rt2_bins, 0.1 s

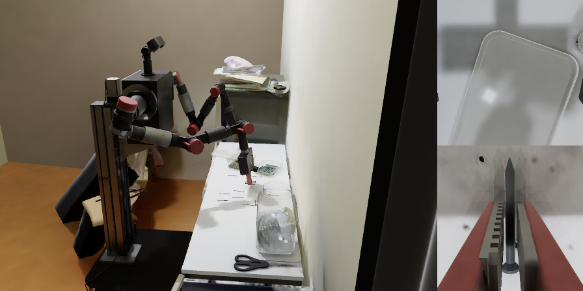R 492 -36 34, 18 -3 -98, -16 -99 0, 6. L 401 412 139, 33 1 -94, 2 -100 0, 70. Camera 517 -1775 859, -10 93 -34, 99 10 0

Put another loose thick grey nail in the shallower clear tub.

0 128 128 128 128 129 128 255 128 128 128 128 128 128 0
